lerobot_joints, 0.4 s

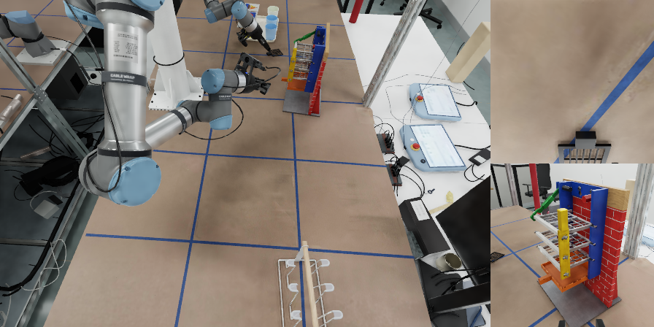R joints 32 -93 117 -19 86 27, 440 -236 276, 58 65 -50, 74 -67 0, 32. L joints -25 -96 -109 -103 -71 83, 459 388 57, 54 25 -80, -42 91 0, 48. Camera 403 -1124 972, -2 58 -82, 100 6 1
{"right_j1.pos": 32.4, "right_j2.pos": -92.5, "right_j3.pos": 117.3, "right_j4.pos": -19.5, "right_j5.pos": 86.4, "right_j6.pos": 26.6, "right_grip.pos": 36, "left_j1.pos": -25.1, "left_j2.pos": -95.9, "left_j3.pos": -109.2, "left_j4.pos": -103.4, "left_j5.pos": -70.5, "left_j6.pos": 83.0, "left_grip.pos": 55}

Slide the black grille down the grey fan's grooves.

{"right_j1.pos": 32.4, "right_j2.pos": -92.5, "right_j3.pos": 117.3, "right_j4.pos": -19.5, "right_j5.pos": 86.4, "right_j6.pos": 26.6, "right_grip.pos": 36, "left_j1.pos": -24.6, "left_j2.pos": -96.5, "left_j3.pos": -105.6, "left_j4.pos": -106.1, "left_j5.pos": -70.1, "left_j6.pos": 82.6, "left_grip.pos": 54}
